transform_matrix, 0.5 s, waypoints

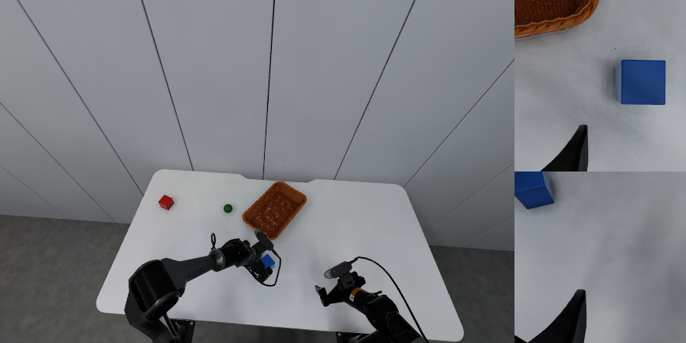R 175 -216 153, 49 27 -83, 46 -89 -1, 98. L 242 39 119, 24 -26 -93, -73 -69 0, 100. Camera -55 40 1004, 64 2 -77, 6 -100 2
right matrix: 0.735 0.463 0.494 0.175 0.375 -0.886 0.272 -0.216 0.564 -0.015 -0.826 0.153; gripper: 0.098
left matrix: 0.643 -0.726 0.242 0.242 -0.679 -0.687 -0.259 0.039 0.355 0.003 -0.935 0.119; gripper: 0.100

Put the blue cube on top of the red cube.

right matrix: 0.735 0.460 0.498 0.173 0.377 -0.888 0.264 -0.219 0.564 -0.006 -0.826 0.150; gripper: 0.100
left matrix: 0.628 -0.750 0.208 0.265 -0.712 -0.662 -0.234 0.007 0.314 -0.001 -0.950 0.040
